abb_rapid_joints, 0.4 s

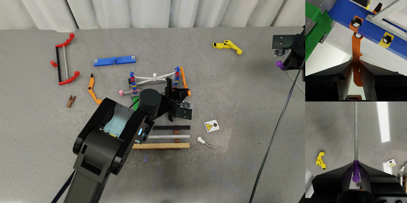R joints -21 137 129 -80 -7 -90, 450 -399 204, 8 12 -99, -94 35 -3, 11. L joints -31 152 73 63 28 71, 450 -111 78, 49 -83 -26, 50 2 87, 10. Camera 148 36 761, 37 -4 -93, -9 -100 0
T_ROB_R: MoveAbsJ [-20.6,136.6,129.1,-79.8,-7.5,-90.4], vmax, fine, tool0;
T_ROB_R: g_MoveTo 11.5;
T_ROB_L: MoveAbsJ [-30.8,152.2,73.0,63.1,28.0,71.3], vmax, fine, tool0;
T_ROB_L: g_MoveTo 9.7;

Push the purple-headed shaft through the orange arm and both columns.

T_ROB_R: MoveAbsJ [-21.5,138.6,134.1,-83.2,-11.8,-71.5], vmax, fine, tool0;
T_ROB_R: g_MoveTo 0.0;
T_ROB_L: g_MoveTo 0.0;
